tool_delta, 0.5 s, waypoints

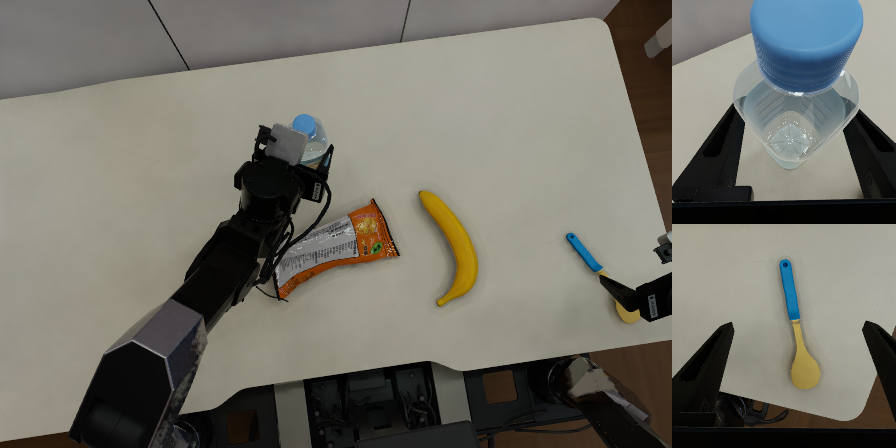R 437 718 83, -20 84 51, 91 -3 41, 97. L -43 702 265, 33 44 83, 93 0 -37, 67. Camera 840, 0 98 20, 100 0 0

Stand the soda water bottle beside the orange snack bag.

R501500500499501499501 L460516522500495501531
